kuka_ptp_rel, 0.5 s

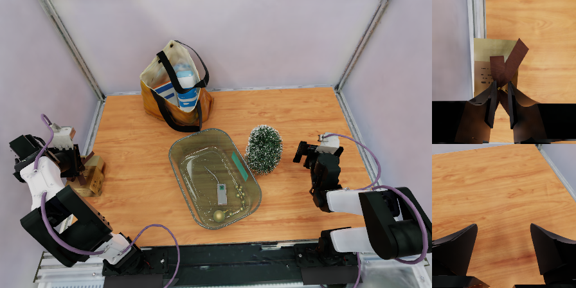R joints 6 78 12 52 17 5, 346 -324 84, 95 -21 -23, -22 -98 -1, 88. L joints 44 84 62 -36 26 36, 288 505 131, 65 2 -76, 1 -100 -1, 17. Camera -129 38 872, 55 0 -83, -4 -100 -2

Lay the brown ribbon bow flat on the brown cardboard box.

L: PTP_REL {A1 0.54, A2 1.70, A3 -3.77, A4 4.98, A5 -0.07, A6 -0.09}
L: GRIP(11.4)
